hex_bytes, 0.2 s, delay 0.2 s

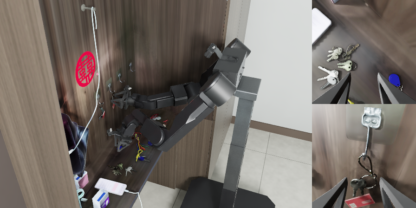R -250 1090 1654, -97 0 23, 22 -11 97, 53. L -214 1254 1403, -43 88 -18, -39 -1 92, 45. Camera 1355, 0 56 83, 100 0 0

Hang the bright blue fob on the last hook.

8017FC7FD8008008006C6800800800800800800890
